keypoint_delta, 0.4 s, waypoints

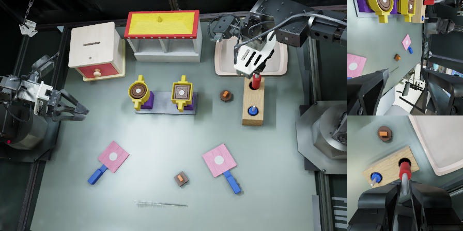R 92 699 375, 2 100 -1, 56 0 83, 10. L -352 636 257, 82 56 -12, 56 -83 -6, 53. Camera 854, -17 92 35, 98 18 0

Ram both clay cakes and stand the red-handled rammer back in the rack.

R507473475452493543440493529 L518492509492524523492492451
